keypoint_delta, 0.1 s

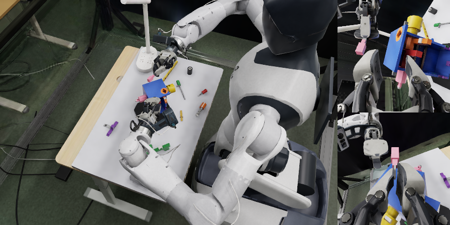R -51 913 773, -51 8 -86, -81 30 51, 2. L -46 956 662, 32 9 94, 37 91 -21, 35. Camera 1244, 0 84 54, 100 0 0

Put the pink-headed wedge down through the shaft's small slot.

R500500500496502502503499498 L474469512507512494512501498
